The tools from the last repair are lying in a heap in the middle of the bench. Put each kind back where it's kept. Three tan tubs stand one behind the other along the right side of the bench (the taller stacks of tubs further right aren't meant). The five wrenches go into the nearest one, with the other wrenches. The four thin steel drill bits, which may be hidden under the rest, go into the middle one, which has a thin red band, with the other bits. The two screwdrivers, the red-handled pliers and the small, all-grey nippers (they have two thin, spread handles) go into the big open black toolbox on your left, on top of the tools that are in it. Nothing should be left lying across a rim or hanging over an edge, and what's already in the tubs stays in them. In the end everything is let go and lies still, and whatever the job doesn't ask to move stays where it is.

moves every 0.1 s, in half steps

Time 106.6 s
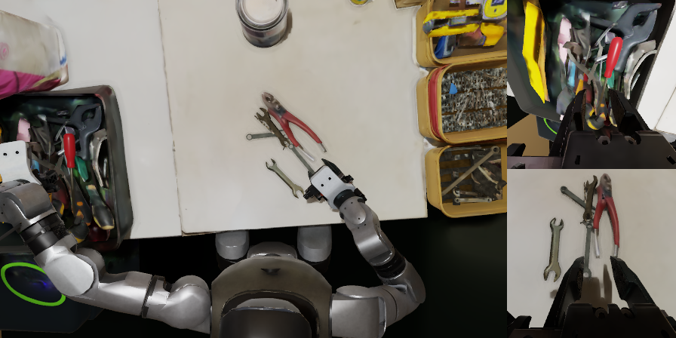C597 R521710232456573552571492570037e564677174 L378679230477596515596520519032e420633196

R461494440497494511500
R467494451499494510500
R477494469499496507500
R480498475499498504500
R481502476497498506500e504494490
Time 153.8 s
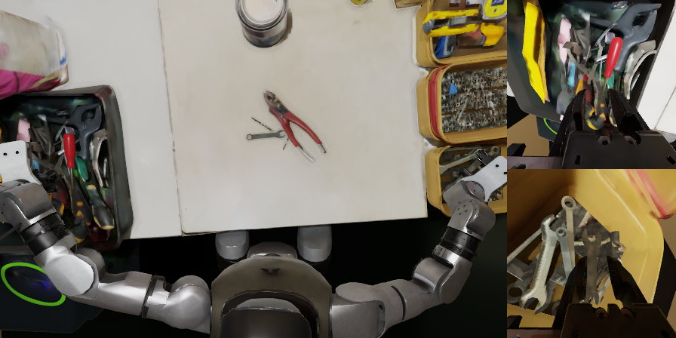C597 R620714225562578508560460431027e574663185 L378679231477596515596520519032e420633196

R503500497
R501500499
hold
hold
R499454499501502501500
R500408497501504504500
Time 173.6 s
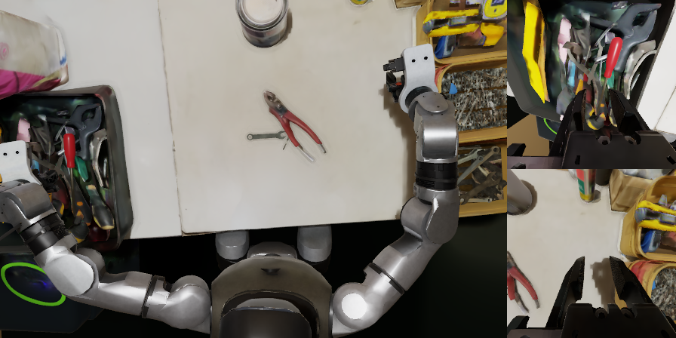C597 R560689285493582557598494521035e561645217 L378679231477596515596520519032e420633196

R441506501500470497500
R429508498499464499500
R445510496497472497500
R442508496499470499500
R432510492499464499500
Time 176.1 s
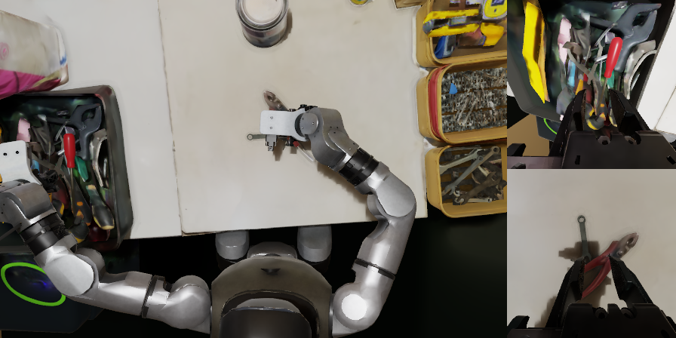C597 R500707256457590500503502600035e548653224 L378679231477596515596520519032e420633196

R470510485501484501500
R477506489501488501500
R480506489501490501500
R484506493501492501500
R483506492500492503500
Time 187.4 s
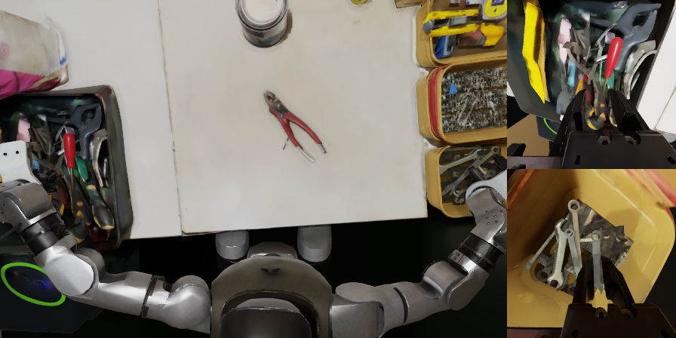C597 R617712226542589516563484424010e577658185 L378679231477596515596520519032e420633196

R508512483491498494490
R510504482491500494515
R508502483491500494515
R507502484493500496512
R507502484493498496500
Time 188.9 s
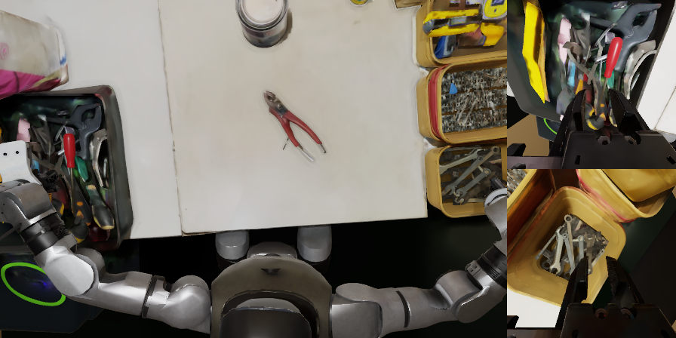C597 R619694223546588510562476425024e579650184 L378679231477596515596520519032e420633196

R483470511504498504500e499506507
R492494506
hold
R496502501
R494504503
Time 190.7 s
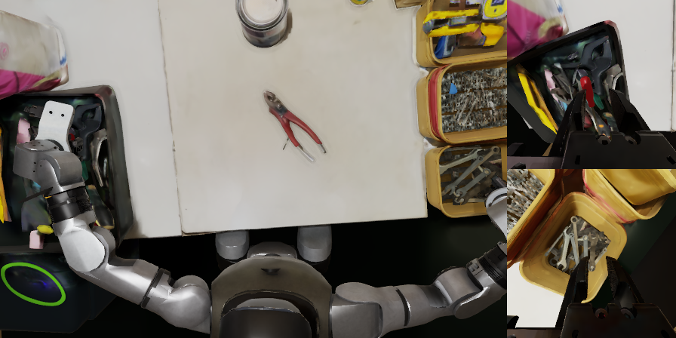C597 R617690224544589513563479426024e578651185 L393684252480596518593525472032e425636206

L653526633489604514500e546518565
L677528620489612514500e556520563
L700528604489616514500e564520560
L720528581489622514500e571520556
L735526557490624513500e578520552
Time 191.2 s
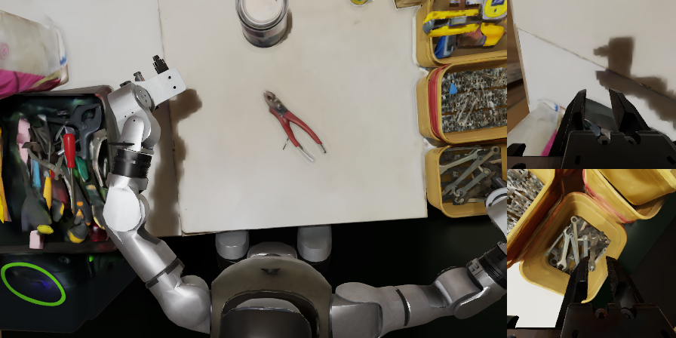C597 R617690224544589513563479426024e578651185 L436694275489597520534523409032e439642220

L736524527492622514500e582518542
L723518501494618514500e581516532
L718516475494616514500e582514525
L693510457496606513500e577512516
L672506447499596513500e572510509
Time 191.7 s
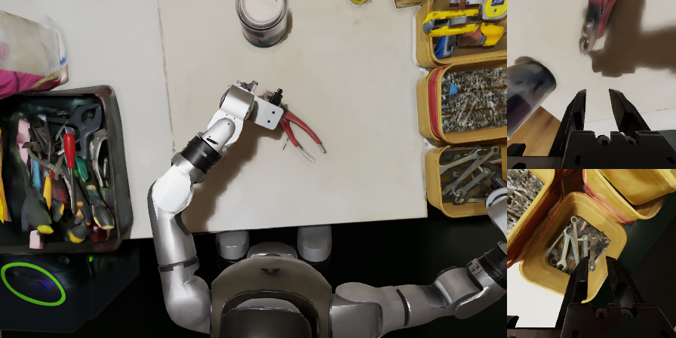C597 R617690224544589512563479426024e578651185 L484702271497598518450514415032e456646227

L639502446502582510500e561506504
L610498451503568508500e550504501
L583494458503554506500e538502498
L552492475504534504500e524498498
L528488491503516500500e511496500
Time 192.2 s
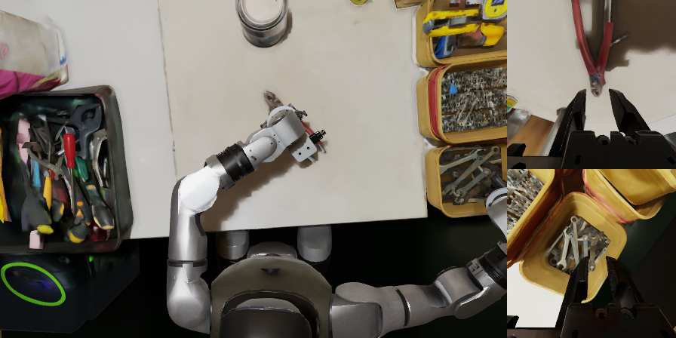C597 R617690224544589512563479426024e578651185 L503703261499598518419510442032e466648227

L514488500503508500500
L509488503
L509488503
L509488503
L509488503
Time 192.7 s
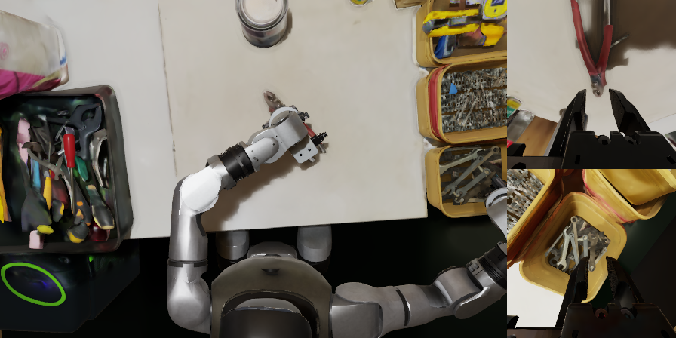C597 R617690224544589512563479426024e578651185 L503703261499598518418509444032e466648227

L507490501
L506494500
L503496500
hold
hold
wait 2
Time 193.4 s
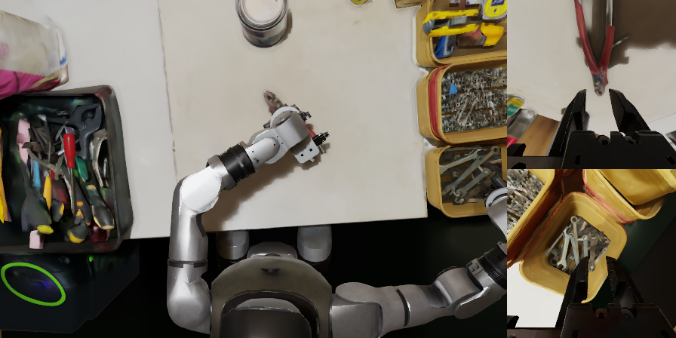C597 R617690224544589512563479426024e578651185 L504702262500598519417511445032e467648227

L501512501499498499518
L501524501499498499518
L499534504499496499510
L496526504
L494528503
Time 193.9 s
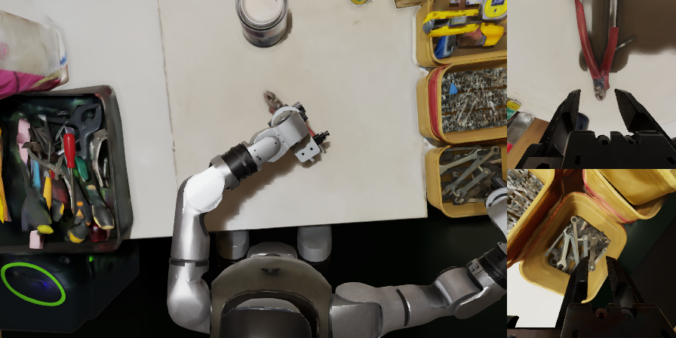C597 R617690224544589512563479426024e578651185 L505706262501598518418511444049e468650227

L494532500
L494530500
L496530501
L496534501
L493540501
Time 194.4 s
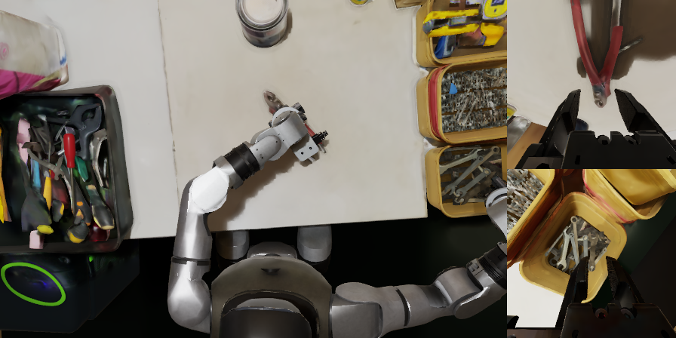C597 R617690224544589512563479426024e578651185 L505711262501598518418511444049e469653226

L492528503
L493526501
L494530500
L494532500
L493530501
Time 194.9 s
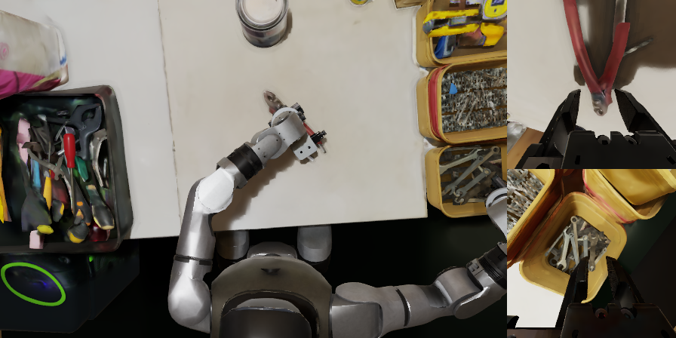C597 R617690224544589512563479426024e578651185 L505717262501598518418512443049e471656225

L493520501
L493514499
L493508499500500503460
L494508497500502503460
L493508499500500503461
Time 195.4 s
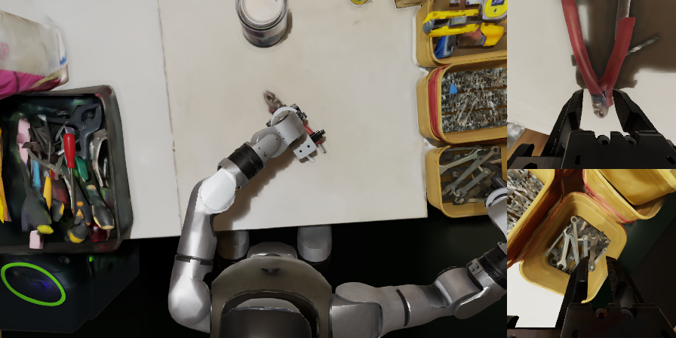C597 R617690224544589512563479426024e578651185 L505718263501598519418512443040e472656224

L494508497500500503461
L494506497500500503461
L494486497
L494468497
L496430499
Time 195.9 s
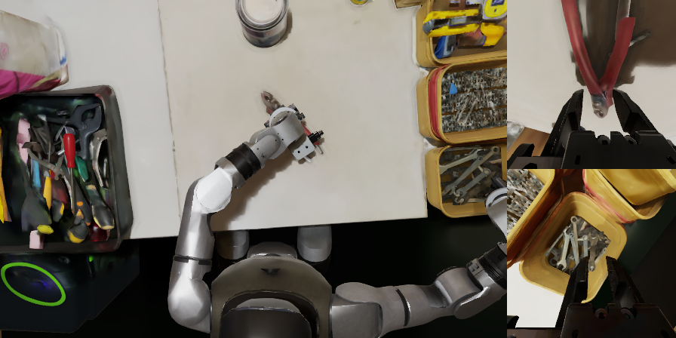C597 R617690224544589513563479426024e578651185 L503715263498598519418510444040e470654225

L504400501
L511388494
L508388491
L508428491
L506466494
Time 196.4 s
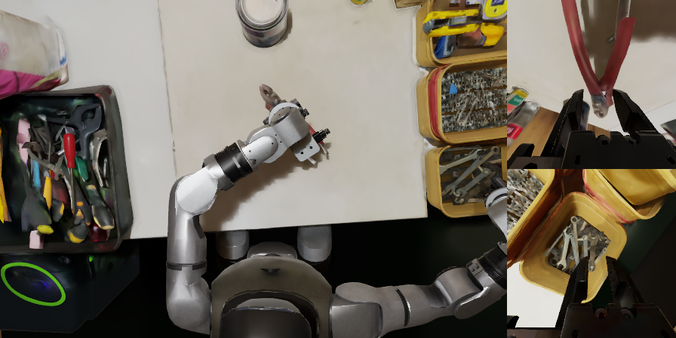C597 R617690224544589513563479426024e578651185 L503695263498598520418510444040e466644227

L506492494
L506494497
L504494499
L503494500
L503496500
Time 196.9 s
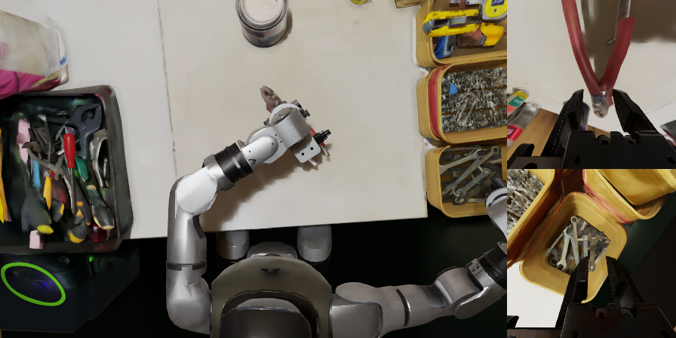C597 R617690224544589513563479426024e578651185 L504694262499598519418510444040e466644227

L501496501
hold
hold
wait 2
L494498503499496499490e494498500
L475492509497488494490e480494500
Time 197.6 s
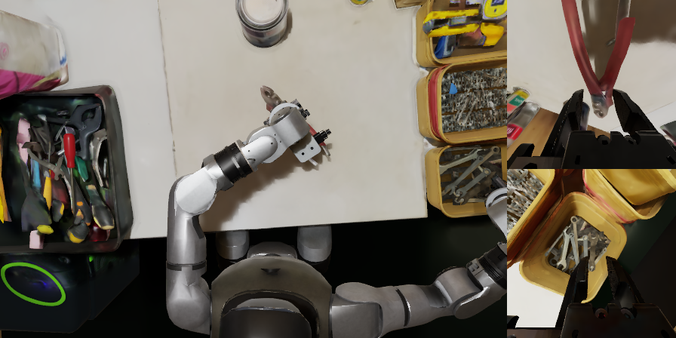C597 R617690224544589513563479426024e578651185 L504694262500598518418510443040e466643227

L448484519496474490490e458488500
L421476523494460486490e438484498
L407472521491450483490e426480492
L394466514490442479490e416476482
L394464503488440475490e415476473
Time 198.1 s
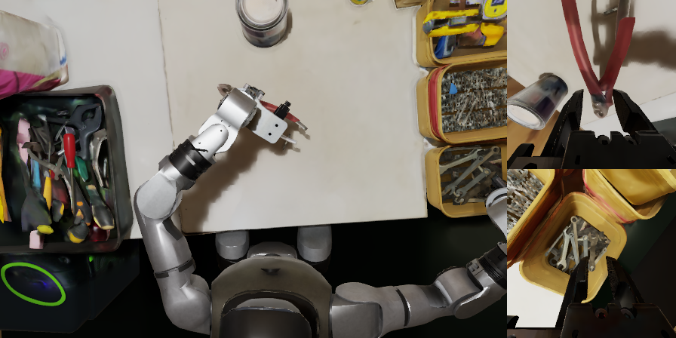C597 R617690224544589513563479426024e578651185 L485688267504599515442515420040e452640226

L388464494490438473490e412474464
L395466484490440473490e419476457
L408468477490446476490e430480454
L428476471490456479490e446486458
L443482475493464485490e459488462
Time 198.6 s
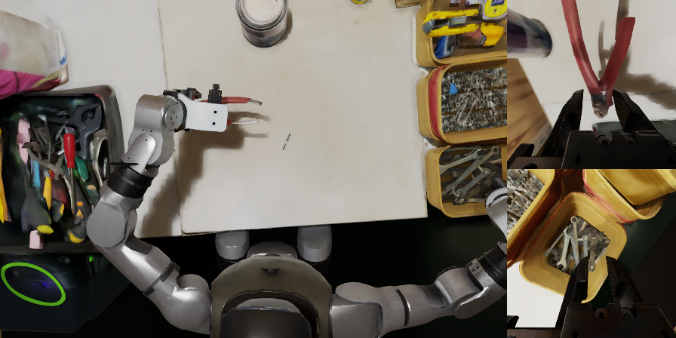C597 R617690224544589513563479426024e578651185 L460680265516598513487515402040e434634216

L467488482494478489490e474492475
L490498490497492494490e490498490
L497502497
L499504499
L499504499
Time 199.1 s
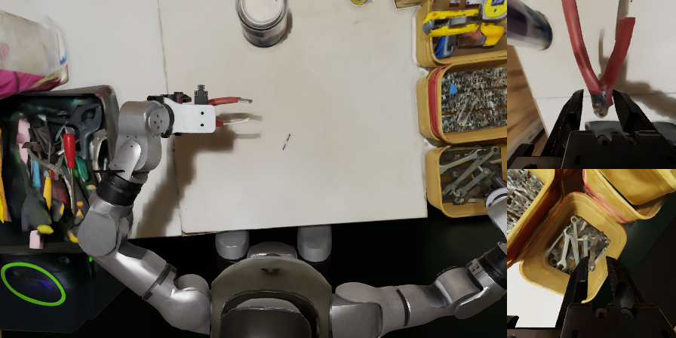C597 R617690224544589513563479426024e578651185 L456678262519597513497514401040e431633213

L499504499
L500504500
L500504500
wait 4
L486504503500492500490e497502497
L445510508499470504490e491506492
L387520510499440510490e483512483
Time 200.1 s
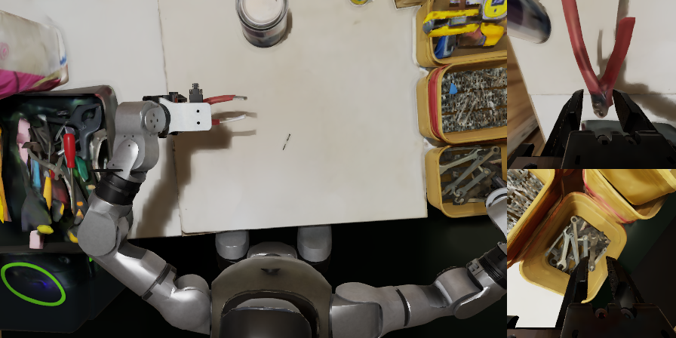C597 R617690224544589513563479426024e578651185 L452680262517598513507512401040e430634212

L323526503497410517490e474516475
L274526480496386527490e470518468
L243520442495372534490e470516462
L239510395492366540490e470514459
L250494356492366543490e473508456
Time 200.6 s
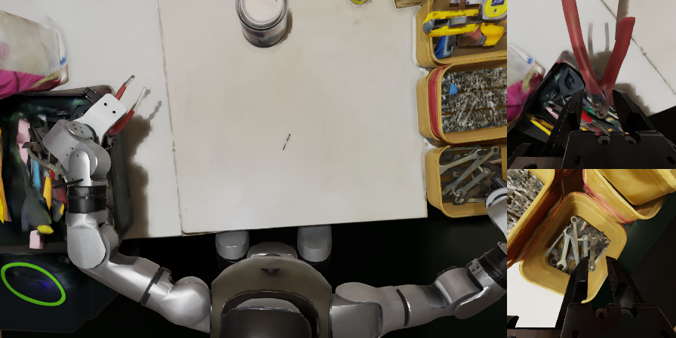C597 R617690224544589513563479426024e578651185 L408686254489599511572515433040e424638206

L282480331491374544490e477506458
L326468329491388544490e483502463
L373464350490412538490e487500470
L421470392492442528490e491498480
L458482440495470517490e496498487
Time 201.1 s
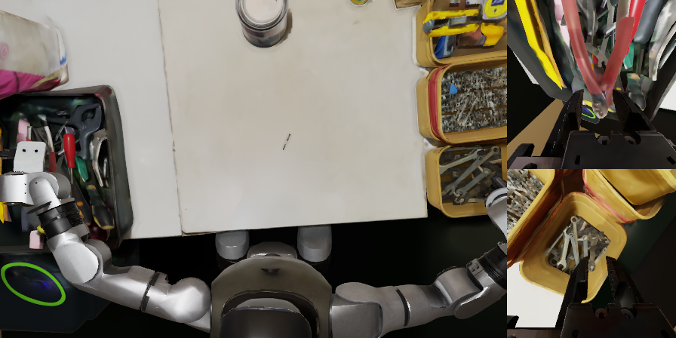C597 R617690224544589513563479426024e578651185 L374681223464592486593536499040e420638199

L480490472494488509490
L486494480493496507490
L487494482493498507490
L489496483493500507490
L489496483493498507490
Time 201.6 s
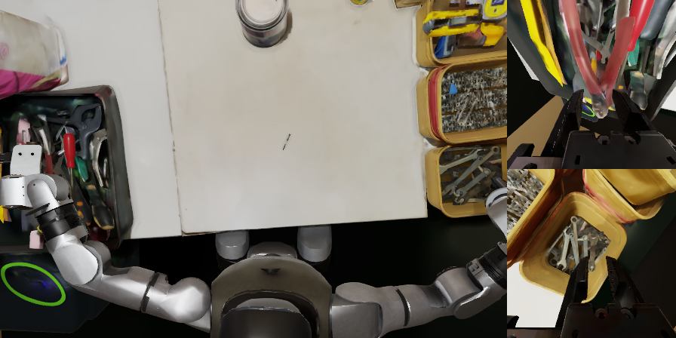C597 R617690224544589513563479426024e578651185 L374681221463592486593538501040e420638198

L489496486494498506490
L491496492
L496498496
hold
hold
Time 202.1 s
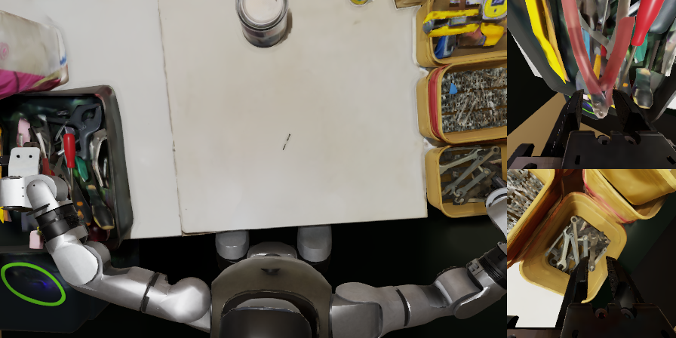C597 R617690224544589513563479426024e578651185 L372680219461590483592540501040e420638198

hold
L501512501
L501524501
L503534503
L509538508
L507532510
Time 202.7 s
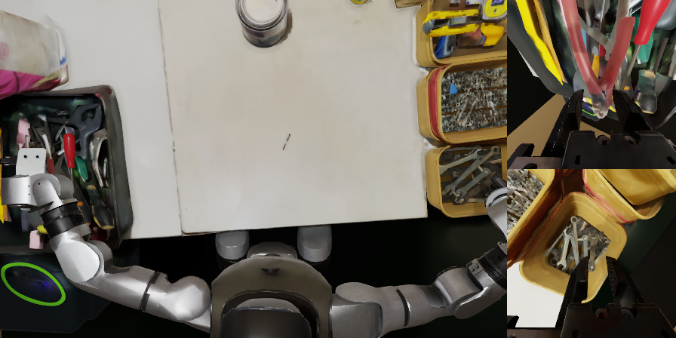C597 R617690224544589513563479426024e578651185 L372685219460590481591541500040e420640198

L506530508
L506532506
L503532503
L504532504
L504530507
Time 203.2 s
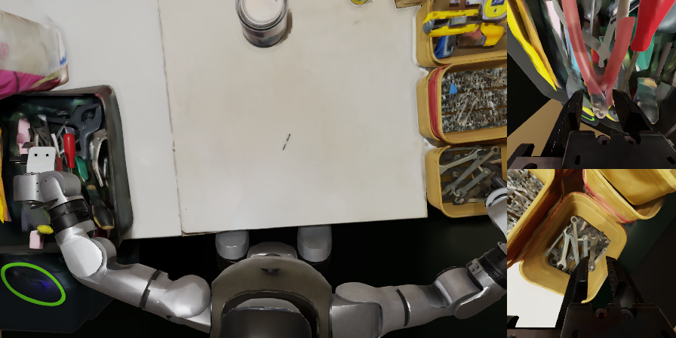C597 R617690224544589513563479426024e578651185 L372692219460590482591541500040e420643199

L503518503
L503508503
L501502501503498497515
L501502501503498497515
L500500500501498499513
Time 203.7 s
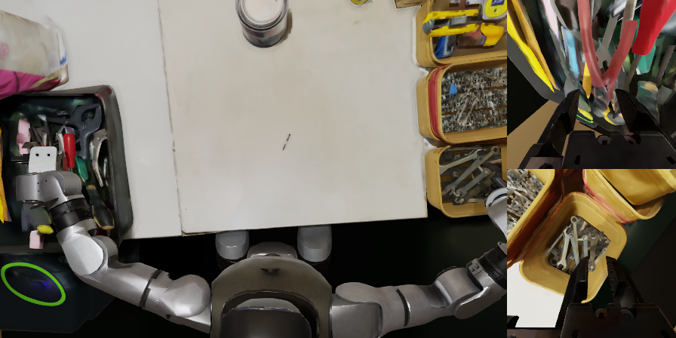C597 R617690224544589513563479426024e578651185 L372693219460590483591541501051e420644199

L504504501
L504504501
L504504501
L503502500
L503478500
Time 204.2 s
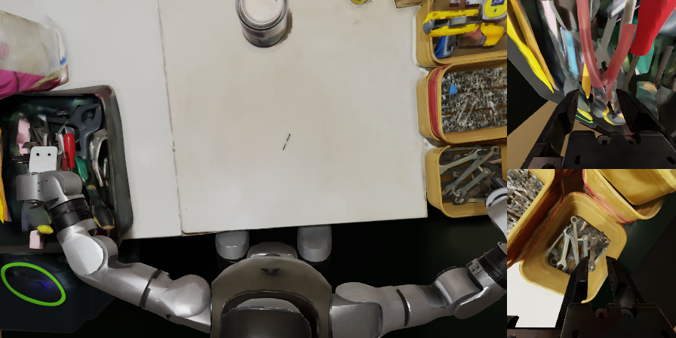C597 R617690224544589513563479426024e578651185 L372693220461591483592540501053e420644199

L501454501
L500428497
L501422493
L506416491496500504529
L510416496496500504529
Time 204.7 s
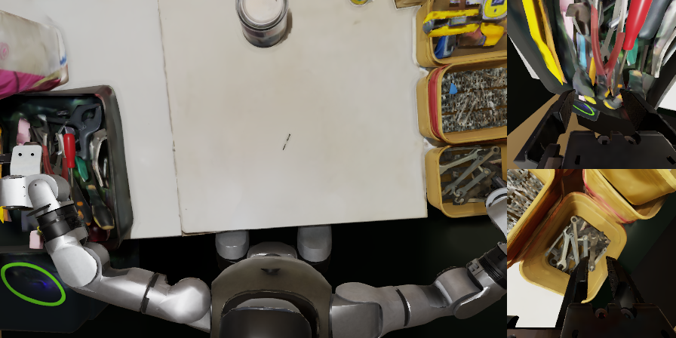C597 R617690224544589513563479426024e578651185 L375678221463592485592538502072e420637197

L504444493496500504516
L497476492493500504500
L496496493494500503500
hold
hold
